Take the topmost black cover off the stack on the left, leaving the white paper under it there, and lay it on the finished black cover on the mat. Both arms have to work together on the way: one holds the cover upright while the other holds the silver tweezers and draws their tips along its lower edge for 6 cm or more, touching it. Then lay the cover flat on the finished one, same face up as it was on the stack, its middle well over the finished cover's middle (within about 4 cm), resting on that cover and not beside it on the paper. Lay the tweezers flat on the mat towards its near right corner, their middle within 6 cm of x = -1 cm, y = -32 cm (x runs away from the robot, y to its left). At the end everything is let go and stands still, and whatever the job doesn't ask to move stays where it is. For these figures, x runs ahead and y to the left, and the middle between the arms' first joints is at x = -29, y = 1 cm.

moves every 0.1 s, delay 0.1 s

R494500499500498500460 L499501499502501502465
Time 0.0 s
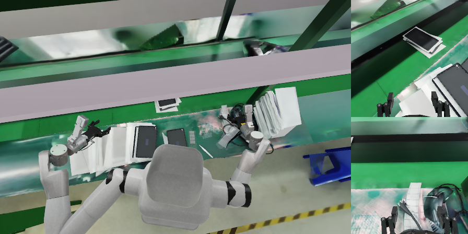C569 R600767357486559579599500517071e582758238 L411736331540556572587501451070e400704206

R488500499500496500460 L497503498503502503465
R473500497500492499471 L499507494506503506477e513522494
R461499496500489499490 L500509492509504509494e521530491
R447499494500484499500 L505509488514507511500
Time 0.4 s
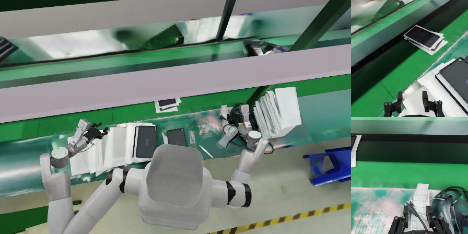C569 R591767357478559578596500527031e583757238 L410738329539553575584514447037e406708203

R440499493500482498500 L507513483515508514500
R436500493500481498500 L510516478515508514500e545524482
R434499493500480498500 L512516476516509514500e549527486
R434498493500480498500 L514514476517508514500
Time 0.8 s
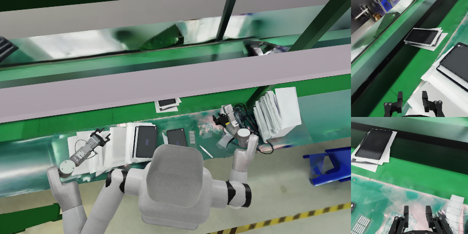C569 R565767355460560569586499551030e585757239 L413744320540543581568545443036e421717196

R435497494501480498500 L516515474516507514500
R434497494501480498500 L523516473516508514500
R435498494500480498500 L527516473516508515500
R434498494500480498500 L532516475517508515500e550502497
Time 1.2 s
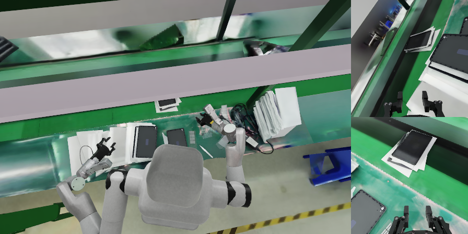C569 R534767353441562552565497576030e586756248 L424751308543530585544576452036e443721191

R435497495501481498500 L535515477517507514500e541492496
R434496495501481498500 L539517478515508513500
R434496495501480498500 L541518480515508514500
R435497496501480499500 L545521482515509514500
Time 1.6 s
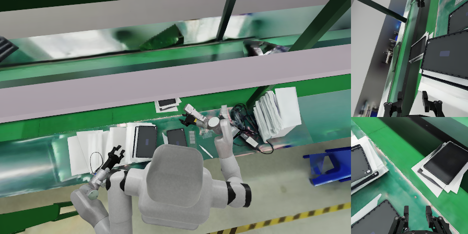C569 R508766351431563534541496591030e584755263 L435757301545521587524591466036e453718189

R436499496501481499500e486488544 L554525483517511515500e500478493
R441503495501483498500e486487540 L561530484519513516500e496486495
R447508495501484498500 L567534485520515517500e490492497
R452513495500486499500 L566533486519516515500e482497498
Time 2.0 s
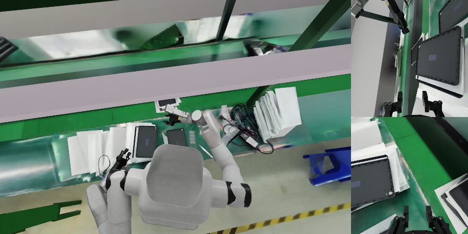C569 R487768350426564519521494598030e578751275 L443765299546517587510596476036e451715188

R455517493500487499500 L563531487517516513500e476501500
R463516494500490499500e487489522 L547522489512512507500e474500500
R470514495500492499500e492488520 L522512495504505501500
R483510499501494498500 L505505499
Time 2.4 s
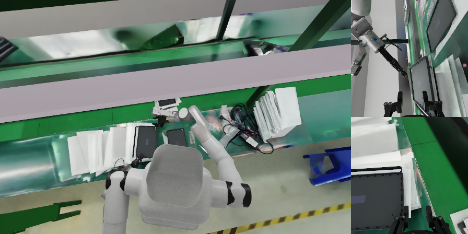C569 R471775348425565507505494600030e571748284 L460774295557509582496600492036e443714188

R488506498500496499500 Le481494500
R493502499 Le482493499
R497501499 L503502497
L501501498
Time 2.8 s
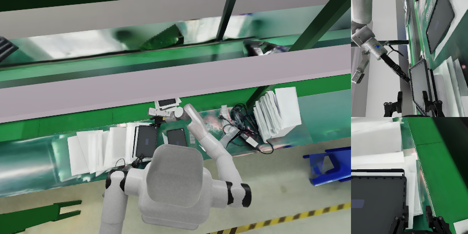C569 R469776348425566505502494600030e570747286 L460774295557509582496600492036e440713188

hold
hold
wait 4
R500503500
R500505500
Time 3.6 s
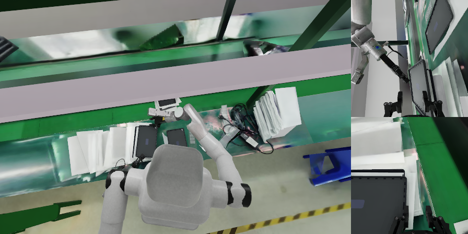C569 R469777347425566505502494600030e570747286 L460775295557509582496600492036e440713188

R500507500
R500500500
R500500500
hold
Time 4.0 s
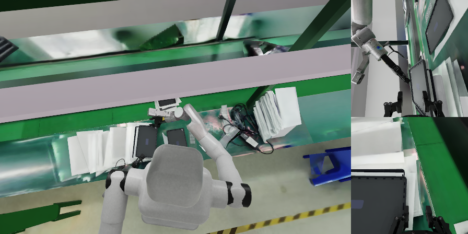C569 R468777348425566505502495600030e570747286 L460775295557509582496600492036e440713188

hold
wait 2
L500502500
L500503500
L500502501e486498501
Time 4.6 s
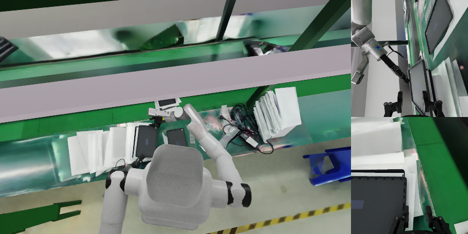C569 R468777348425565505502495600030e570747286 L460775295557509582496600492036e438713188

L501503501e483497502
L502505498
L500500500500500500500
L500500500
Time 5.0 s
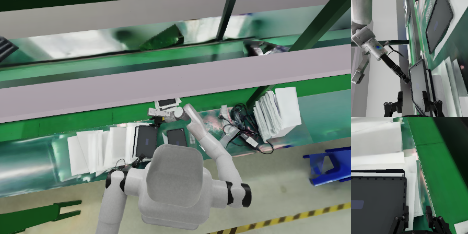C569 R468777348425566505502495600030e569747286 L460775295557508582496600493036e436712189

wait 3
R500499501 L500499498
R500498503 L500498496
R500498505 L500499492
R500498506e506493509 L500500491e490491500
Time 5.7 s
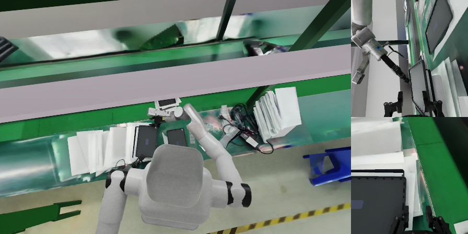C569 R468777348425566505502495600030e570746287 L460775294557508582496600493036e435711188

R500501505e508493508 L500504494e488495501
R502504503 L501507497
R501503501 L501504500
hold
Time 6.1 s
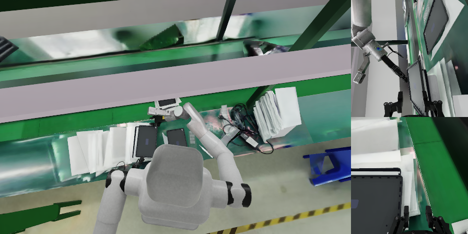C569 R469778350425566505502494600030e571745289 L460777292556509582496600492036e433709189

R499498499
R499498499
R499498499
hold
hold
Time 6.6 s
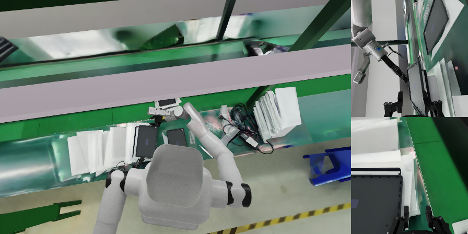C569 R468778350425566505502495600030e571745289 L460776292556509582496600492036e433710189

R500499497 L500500503
R500499493 L500500507
R500501492 L500499507
R500502495 L500499504
R499501494 L499498503e493499501
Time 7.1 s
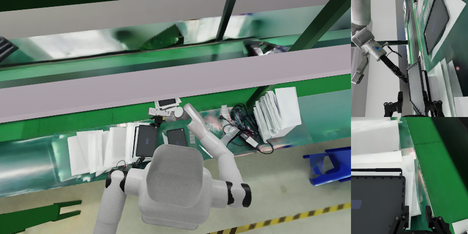C569 R469778349425566507503493600029e572745288 L460777294557509582496600492036e432710189

R498501495e506497503 L499498502e492498501
R498498493e506495505 L499495500
R499495493 L500492499
R498495490 L499493495
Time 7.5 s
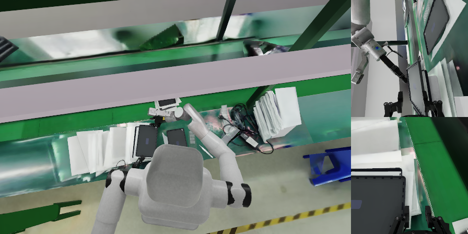C569 R469777349425566507504494600028e574744289 L460776293557509582496600492036e431709189

R498498486 L498496492
R498500484 L498499491
R498501488 L499500495
R498501489 L499499495
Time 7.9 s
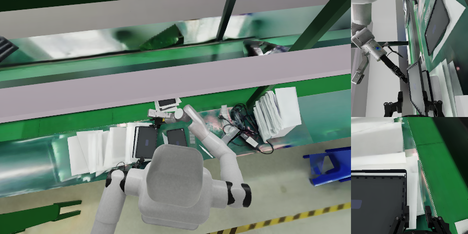C569 R469776345425566507503494600028e575745288 L460775290557509582495600492036e431707189

R498502488e506500499 L499499494
R498502487e507499499 L499500493
R499501488 L499499494
R498500489 L499499495
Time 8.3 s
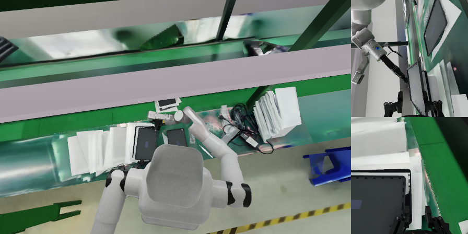C569 R469776343425566507503494600028e576745287 L460775288557509582496600492036e431705188

R498501490 L499500495
R498501491 L500500497
R498501491 L500499497
R498501491 L499499497
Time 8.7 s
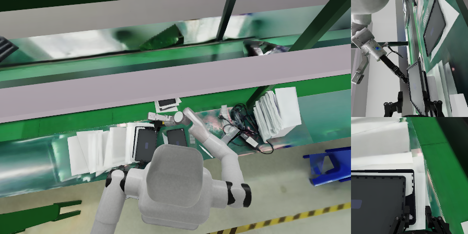C569 R468776341425566507503494600028e577745287 L460775286557509582496600492036e431704188

R499501490 L499499497
R499501491 L499499497
R498501491 L499499497
R498502491 L499499497
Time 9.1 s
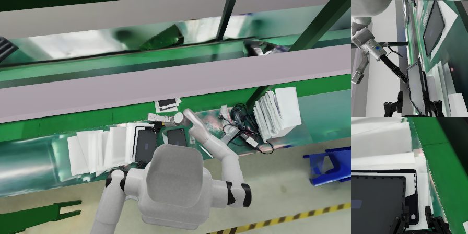C569 R468776340425566507503494600028e578745286 L460775285557509582496600492036e432704188

R498501491e505499500 L500499497
R498501491e505498501 L500499497
R499501491 L499499497
R499500491 L499499497
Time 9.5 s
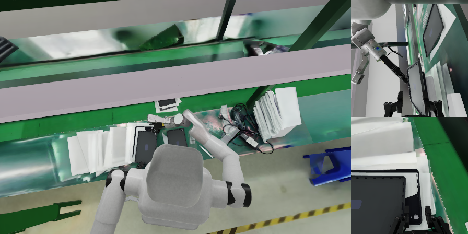C569 R468777338425566507503493600028e579745286 L460775283557509582496600492036e432703188

R498499491 L499498497
R498499492 L499498498
R498500493
R498500494
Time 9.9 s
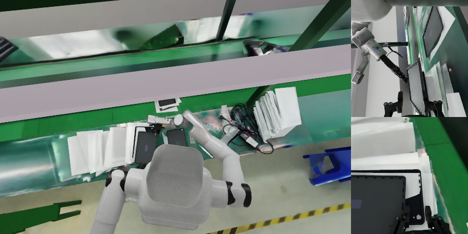C569 R468776337425566507503493600028e579745286 L460775282557509582496600492036e432702188

R498500494
R498500494
R498501494
R498501495
R498500495
R498500495
R498500495
R498500495
R498500495
R498500495
R498502495 L500501501
R498504495 L500503501
R499506495 L500504501
R499507496 L501504502
R499504498 L501502501
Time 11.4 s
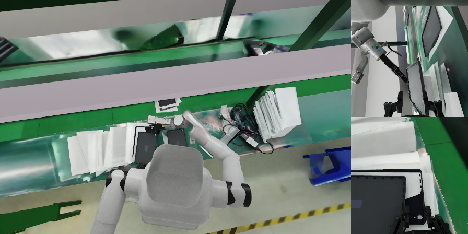C569 R468778337425566506503494600028e579745285 L459777282556509582496600492036e432703188

R499501499 L500501499
R503490501 L500501496
R507481504 L500502494
R521477504501503501500 L498504495501500499500
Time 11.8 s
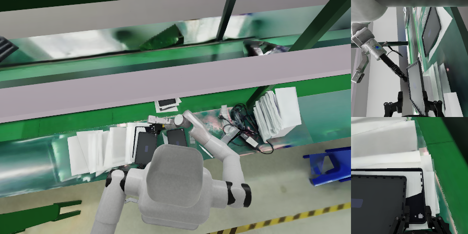C569 R469775336425566504501496600029e582745284 L459776281556508582496600493036e431704188

R534478502501507501500 L496508495501501498500e490508504
R551490495500512501500 L495512498502501498500e487514506
R562499491500515501500 L494513500503501498500
R569508486498517500500 L494513501504500498500
